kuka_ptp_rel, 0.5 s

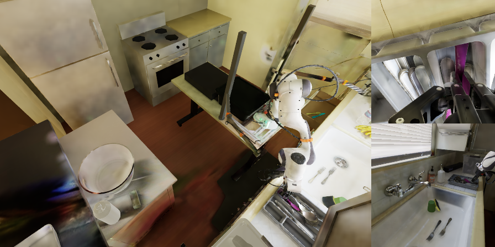R joints -94 35 42 -113 -19 155 -31, 432 -530 215, 33 -9 -94, 23 97 -2, 11. Camera 283 -1214 1348, -49 39 -78, 63 78 0

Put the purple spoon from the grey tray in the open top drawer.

PTP_REL {A1 -7.25, A2 -6.00, A3 9.99, A4 -1.42, A5 0.65, A6 -4.20, A7 -9.20}
GRIP(0.0)
